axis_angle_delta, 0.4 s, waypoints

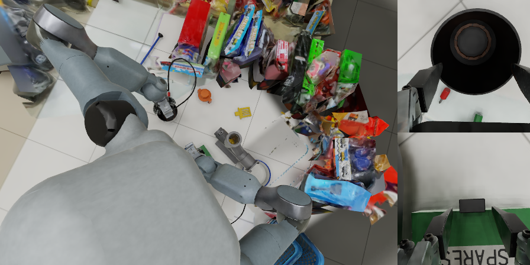R 120 114 54, -2 34 -94, 100 7 1, 45. L 113 379 117, 0 0 -100, -100 0 0, 74. Camera 109 29 1191, 8 14 -99, 86 -51 0

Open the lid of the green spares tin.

right position: 0.0 0.7 -1.8; rotation: 0.26 0.10 -0.96 0.1; gripper: 4.6
left rotation: 0.64 -0.63 -0.43 0.1; gripper: 7.4
